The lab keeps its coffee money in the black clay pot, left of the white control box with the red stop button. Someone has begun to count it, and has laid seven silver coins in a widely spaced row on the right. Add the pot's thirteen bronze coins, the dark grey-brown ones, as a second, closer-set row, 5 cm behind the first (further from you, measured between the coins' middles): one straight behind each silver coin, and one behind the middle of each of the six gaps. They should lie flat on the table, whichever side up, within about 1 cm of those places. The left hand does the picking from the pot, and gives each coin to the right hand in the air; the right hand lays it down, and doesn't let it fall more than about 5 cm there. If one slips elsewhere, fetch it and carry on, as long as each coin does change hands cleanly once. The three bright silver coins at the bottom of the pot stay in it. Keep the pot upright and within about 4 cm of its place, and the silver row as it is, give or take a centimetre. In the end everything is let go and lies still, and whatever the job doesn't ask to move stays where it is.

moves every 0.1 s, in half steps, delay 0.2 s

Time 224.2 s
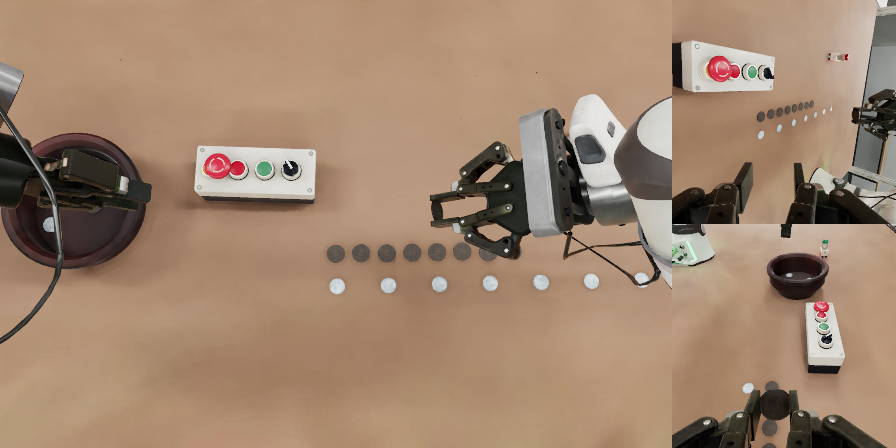C579 R538672286424565499499499600028e601557192 L447663289580559493559420507038e350558205

R570518472500504478490 L447526507499508529500
R574524472500504473490 L444532510498508530500
R583532472502504470490 L438534512498508535500
R586538472501504467490 L436536517497508537500
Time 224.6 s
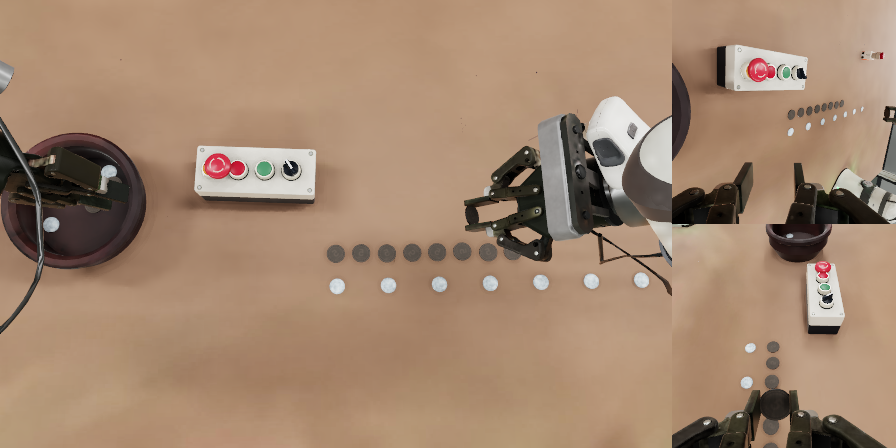C579 R551677286436577499498500600028e602557190 L438667290569571490572431507038e349558204

R587542470501504467490 L436536520498510539500
R581540469501504467490 L441536520497510537500
R578546470502504465490 L445540520495510536500
R577552472502502465490 L445546520495512538500
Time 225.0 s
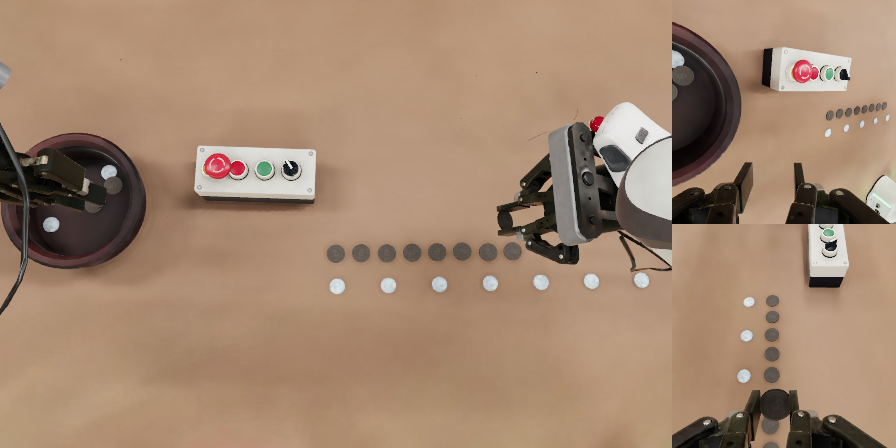C579 R562684286449586499499500600028e602557190 L430671291556582488583444507038e349558204

R568550471501502467490 L451548518491512536500
R565560472500502464490 L454556520490512538500
R564570476499502462490 L453562521489512539500
R553568480499502466490 L461558521491510536500
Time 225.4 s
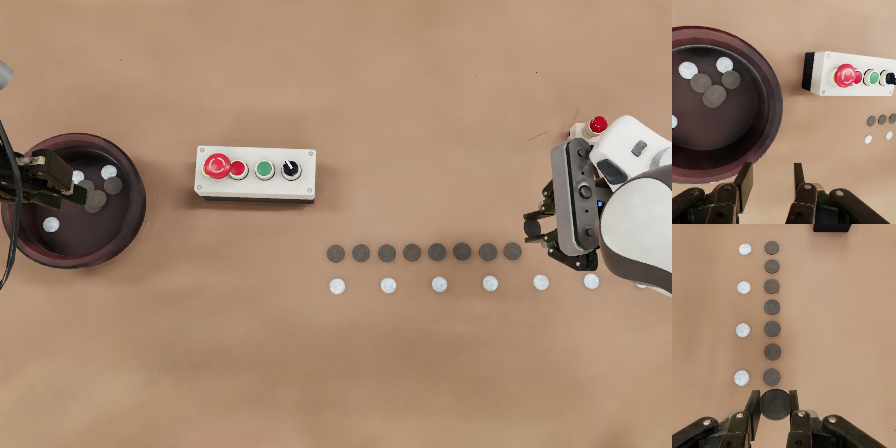C579 R575691284469595500499499600028e601557190 L421676292538591487592462506038e349558206

R547578481499502466490 L463562520490512538500
R547584483498502463490 L466566519489512539500
R540576482498502468490 L474560516489512535500
R527568482497502479490 L480562517489510530500
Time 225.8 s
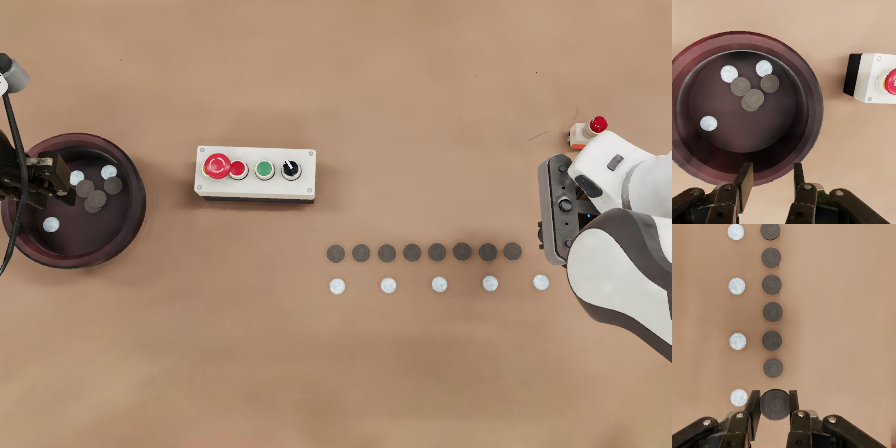C579 R583700283488599501498499600028e600558195 L414684293520597484598480505038e351560212

R517554484499502488490 L483564516492510525500
R516542486499502493490 L481562515493510523500
R516532486 L484556514493510519500
R513526487 L487548513494508517500
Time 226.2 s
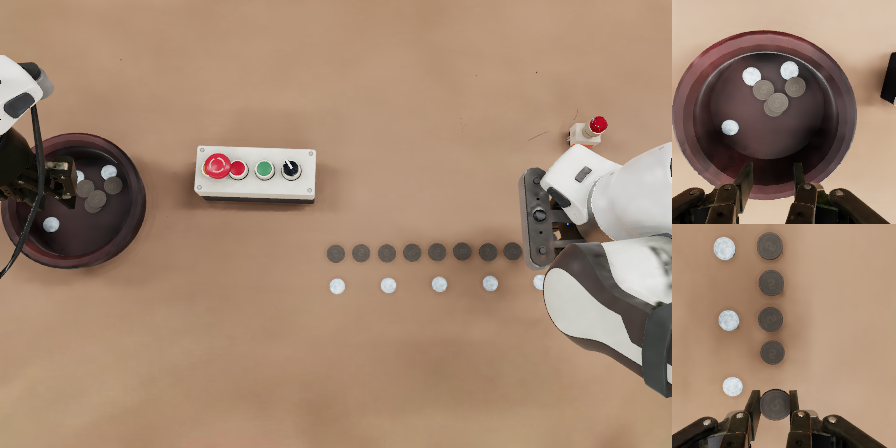C579 R585708283498600500498500600028e599559202 L412690294509598481600491505038e353562218

R512520486 L489536513496508513500
R511520487 L492526512495508511500
R509522487 L495518511496508509500
R509526487 L495514511496508507500
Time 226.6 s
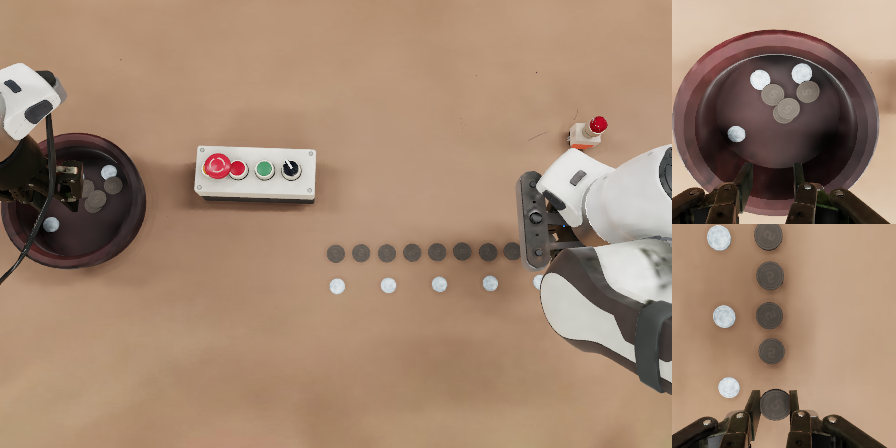C579 R586711283499600500498500600028e599560205 L410695294504598480600497505038e354564222

R510524485 L495514511496508507500
R510524485 L493514510496508507500
R512522486 L496514509496508504500
R511516487 L501512507496506503500
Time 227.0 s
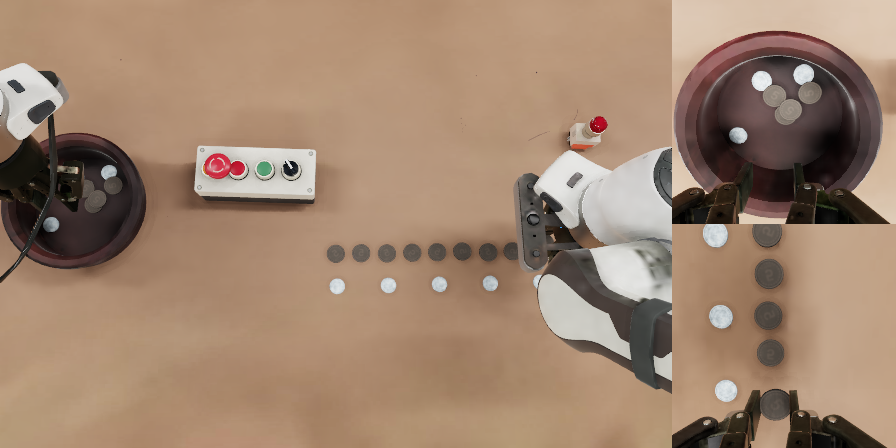C579 R586714283499600500498500600028e599561207 L410695294502598480600498503038e355565223

R511512487 L502508505
R509508487
R509506487
R509506487 L497494496
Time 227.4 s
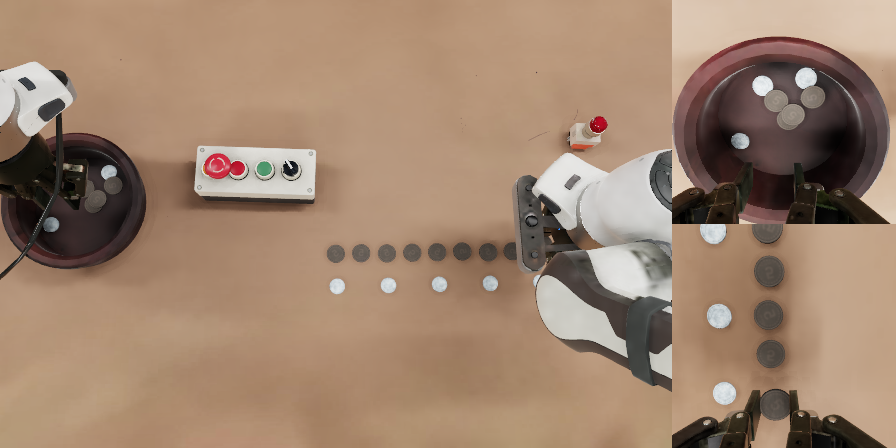C579 R586715283499600500498500600028e599561209 L410698296500597478600500501038e356566225

R509506487 L497494496
R508504488 L497494496
R506502492 L497494496
R504500496 L497494496
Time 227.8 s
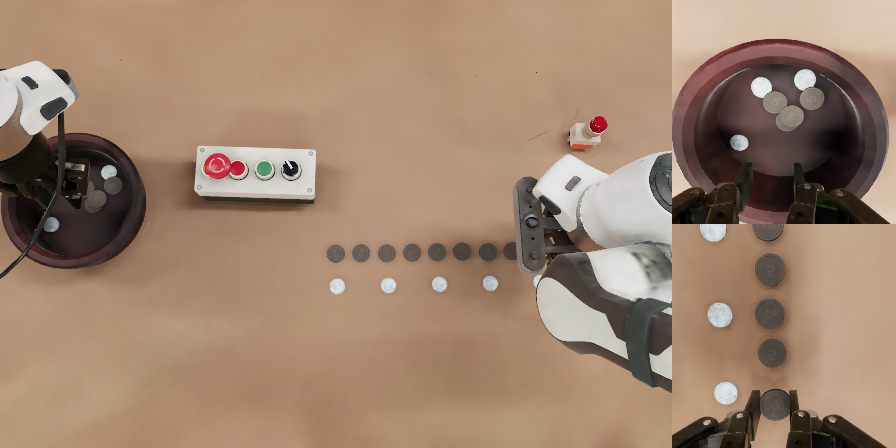C579 R587716282499600500499500600028e599561209 L410698296500597478600500501038e356567226

R503498499 L497494496
L498496495
L498496495
L496500494
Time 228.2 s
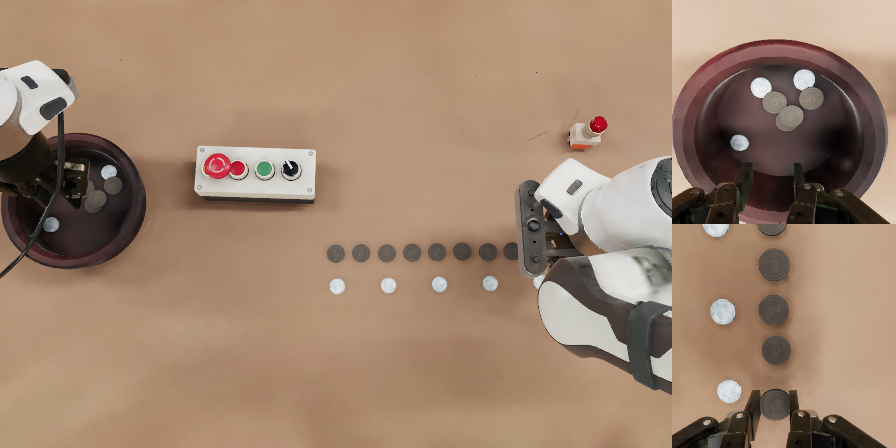C579 R587717281499600500499500600028e599561209 L410697296500598478600500500038e356567226

L496502494
L498502495
L498502495
hold
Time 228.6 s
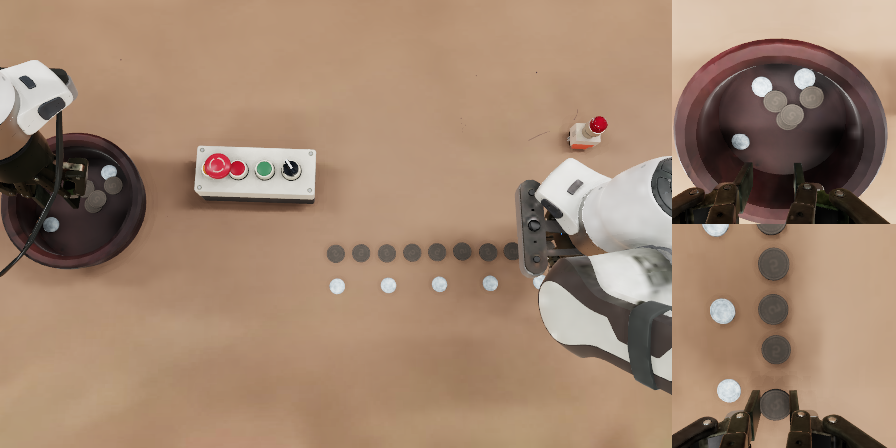C579 R587717281499600500499500600028e599561209 L410697296500597478600500500038e356566225

hold
hold
L503500504
L503502504
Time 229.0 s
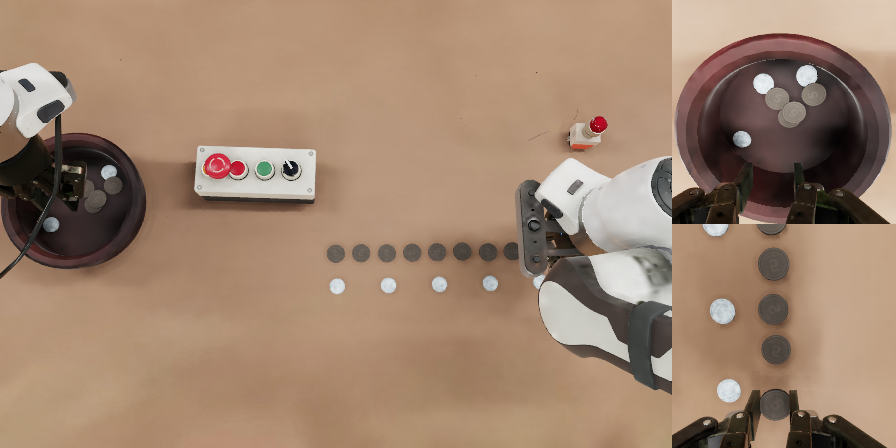C579 R587717281499600500499500600028e599561209 L409697295499597478600501500038e356566225

L503502504
L503502504
L503502504
L503502504
L504502502
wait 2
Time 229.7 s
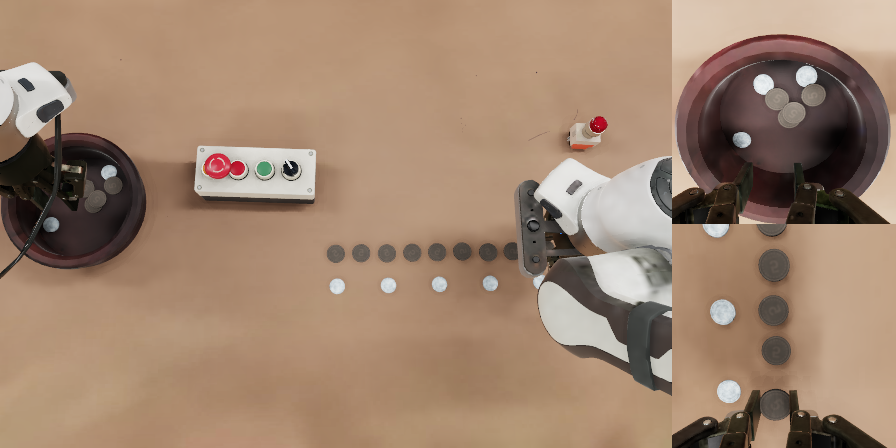C579 R587716281499600500499500600028e599561209 L409697295500598478600500500038e356566225

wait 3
R499506497 L512508508504514500500
R499512497 L522514518510528498500
R499516497 L528520525514542498500
R499520497 L531526527515548501500
R499524497 L529530526516552504500
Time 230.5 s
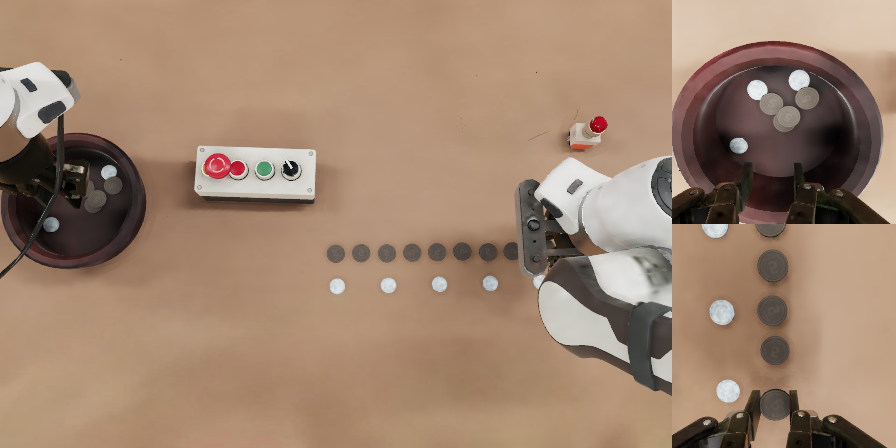C579 R587716281499600500499500600028e599561209 L411697297500598482600498491038e356566225

R498526499 L527530527516552504500
R498528499 L523530525517554502500
R497528501 L519528525517554502500
R497530501 L516528521517554502500
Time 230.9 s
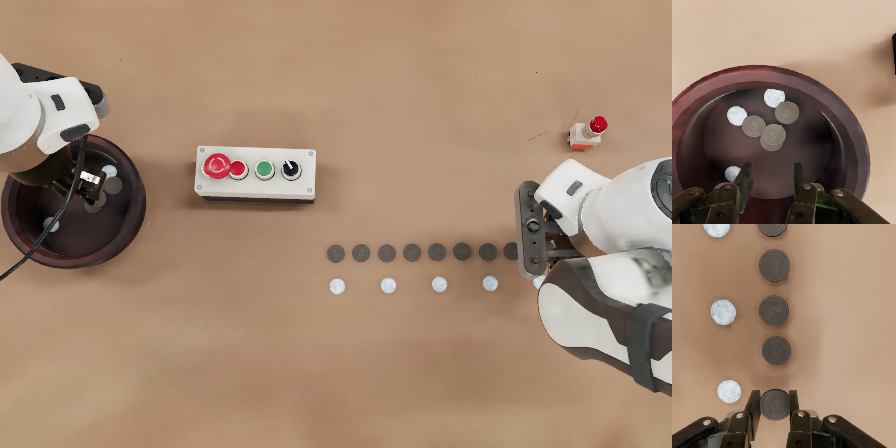C579 R587716281499600500499500600028e599561209 L415700300498599489595499469038e358567226

R499530502 L513528518517552502500
R499530502 L512528515517552502500
R499530502 L511528514517552502500
R499528502 L510526512517554502500
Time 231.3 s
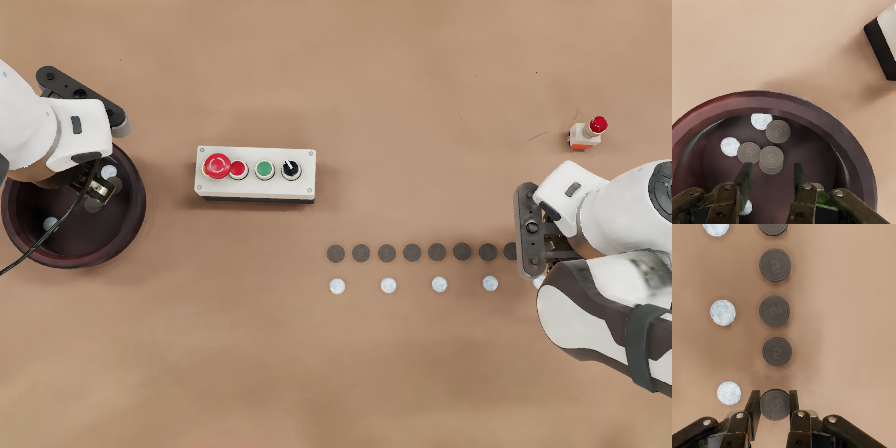C579 R587717281499600500499500600028e599561209 L418704303497600499582502443038e359568227

R498526504 L509526509517554502500
R498526504 L507532508514544503500
R498524504 L504538509510532503500
R498522504 L502540510508522502500
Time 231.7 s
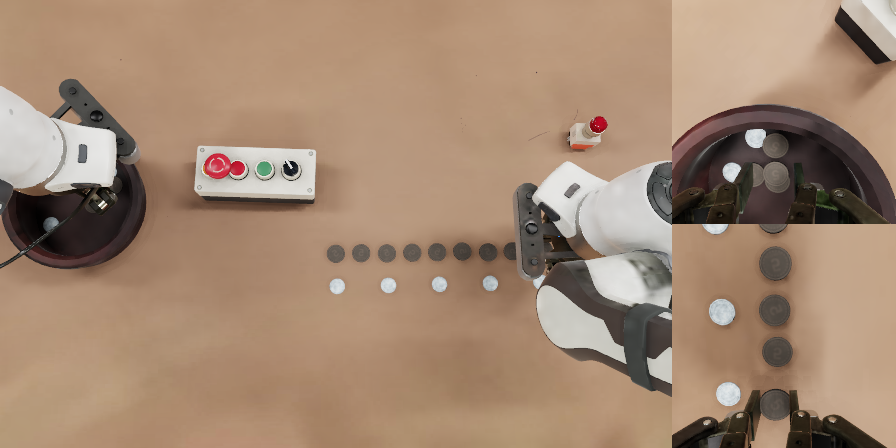C579 R587718281499600500499500600028e599562210 L419707304498600507567506426038e359569228

R498516504 L500538513505518503500
R497508505 L500532513504512502500
R498502508 L498528513503508504500
R498496508 L500520513503506504500
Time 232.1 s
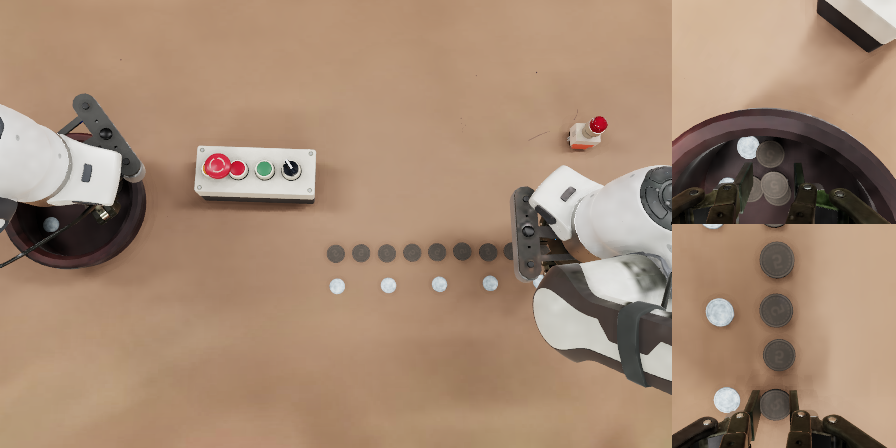C579 R587721280499600500499500600028e599563213 L419712304500599510559508420038e359570230

R500494504 L500516513503504504500
R500496500 L502514514
R502498496 L502512514504504502500
R500498496 L504512515505504503500
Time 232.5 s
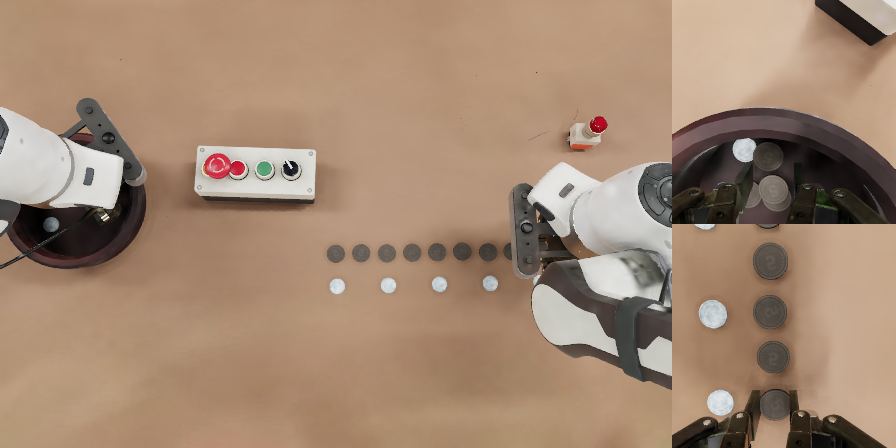C579 R587721282499600500499500600028e599563214 L419714304500600510558508419038e360571231

R500498496 L502512514505504503500
R500498496 L503512513
R500498496 L501512512
R500498496 L502512510
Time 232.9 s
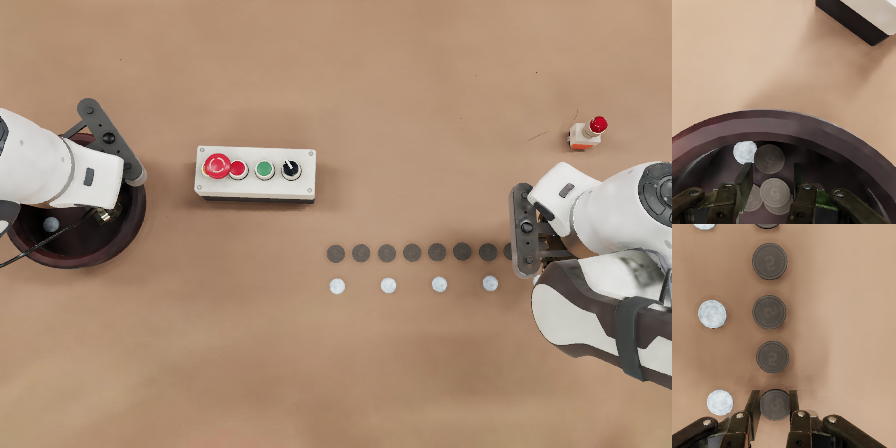C579 R587721282499600500499500600028e599563214 L419715304500599510557508418038e360571232

R502498496 L502512510
L502512510
L504512511
L504510511
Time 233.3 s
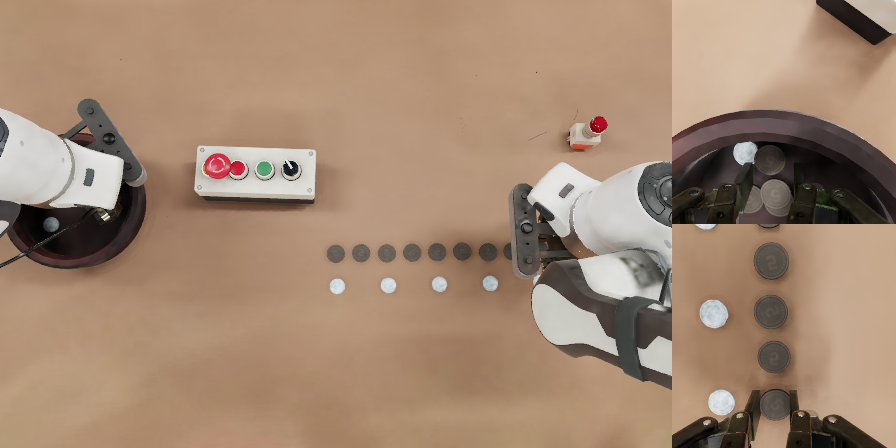C579 R587721281499600500499500600028e599563214 L419715304500599510557509418038e360572232

L504510511
L504510511
L504510511
L504508509
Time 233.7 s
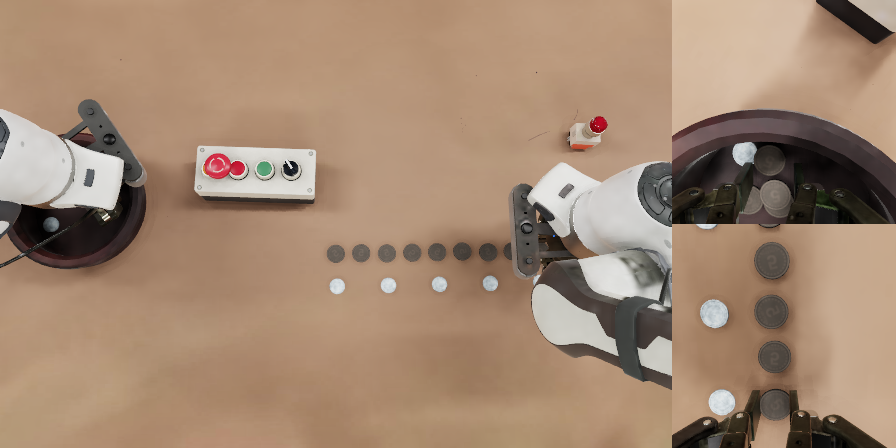C579 R587721281499600500499500600028e599563214 L419716304500599511556509418038e360572232

L507506508
L505504507
L504504506
L500504504
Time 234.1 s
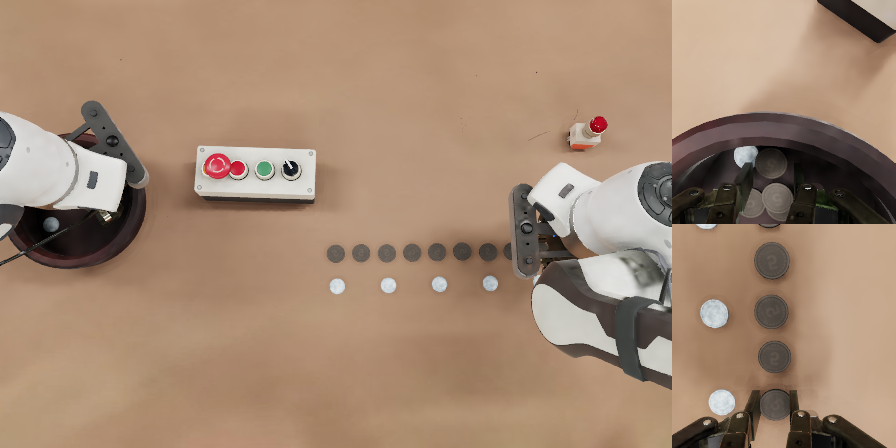C579 R587721281499600500499500600028e599563214 L419716305499599512556511418038e361572233

L499504502
L499504502
L498504499
L498504499
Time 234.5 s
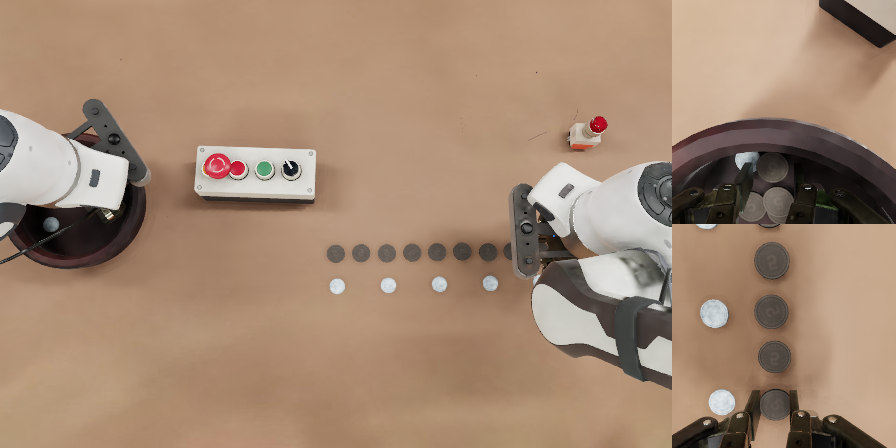C579 R587721281499600500499500600028e599563214 L419716306499599512556511418038e361572233

L498504499
L498504499
L498504499
L498504499
L498504499
L498506499
L498506499
L498506499
L498506499
L498506499
L498506499
L498506499
L498508499
L498506499
L498508499
L498508499
L498508499
L498508499
L498508499
L498508499
L498508499
L498508499
R500500500500500500514 L498508499497500501462
R500500500500500500510 L498508499497500501462
R500500500500500500510 L498508499497500501462
L494502495497500501477
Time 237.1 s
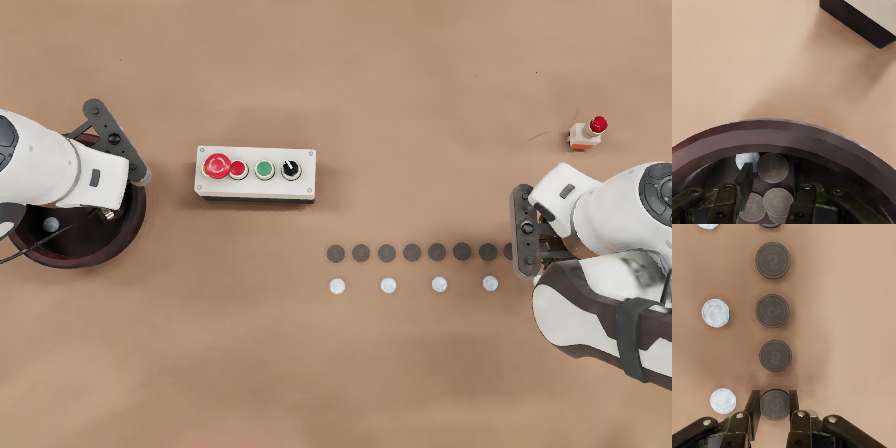C579 R587721281499600500499500600034e599563214 L420716306499599513556511418023e361573233

L494502495497498501492
L492500494
L492500494
L492500494
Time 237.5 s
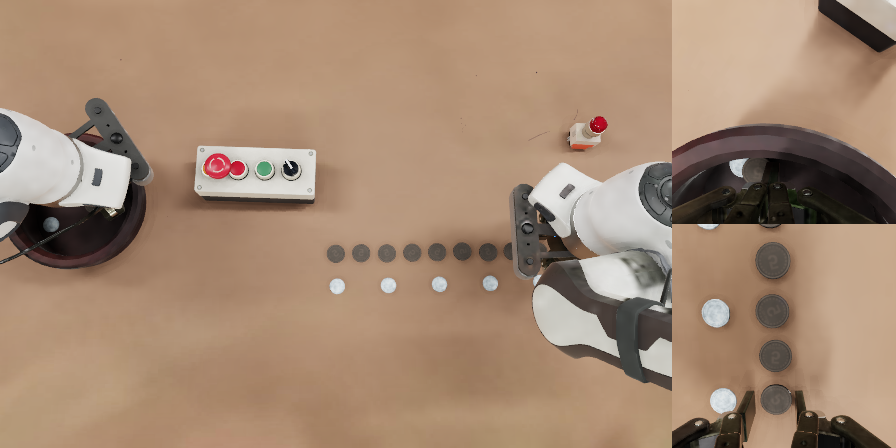C579 R587721281499600500499500600038e599563214 L420716306499599513557511418000e361573233

L492500494
L492500494
L492500494
L492500494
L492500494
L492500494
L492500494
L492500494
L494500495
L494500495497500501538
L495500493497500501538
L495500493497500501538
L497500492498500499526
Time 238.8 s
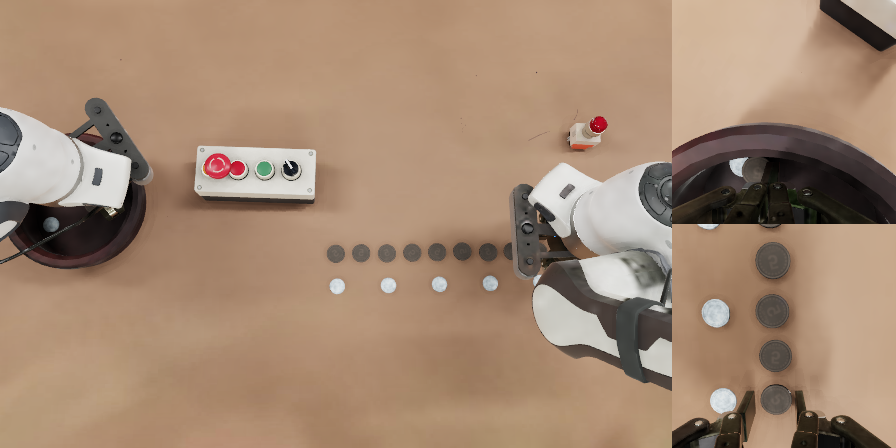C579 R587721281499600500499500600038e599563214 L420716306499599512557511418012e361573233

L504502488498502499514
L509502487
L508500488
L508500488
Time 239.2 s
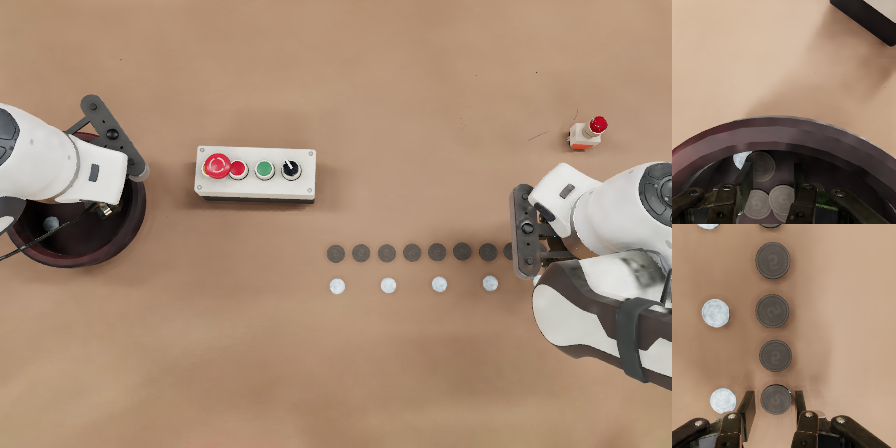C579 R587721281499600500499500600038e599563214 L418716307498599512558511419038e361573233

L508498488
L508498488
L508498488
L508498488
L508498488
L508498488
L508498488
L508498488
L508498488
L507498490
L504498491
L504498493
L504498493
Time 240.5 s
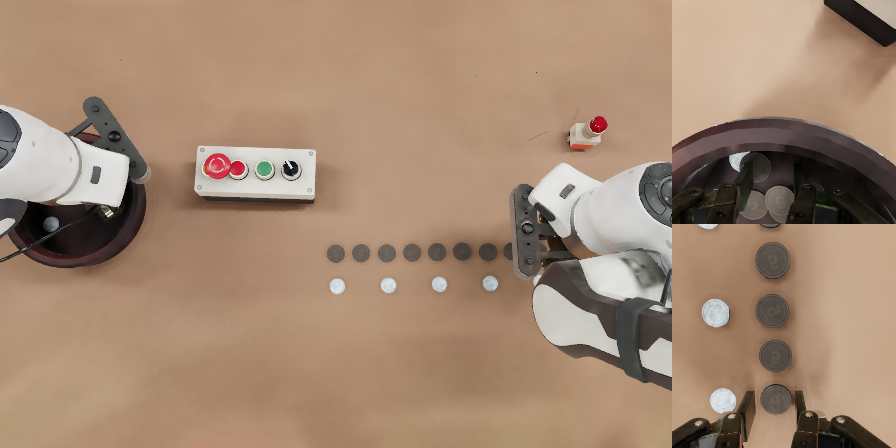C579 R587721281499600500499500600038e599563214 L419716306498599512557511418038e361573233

L504498493
L504498493
L503498495
L503498495
L503498495
L501498494
L500498496
L500498496
L500498496
L500498496
L500498496
L500498496
L500498496
L498472490498496499500
L496446485498492499500
L490436484493476501500
L487430491493464501500
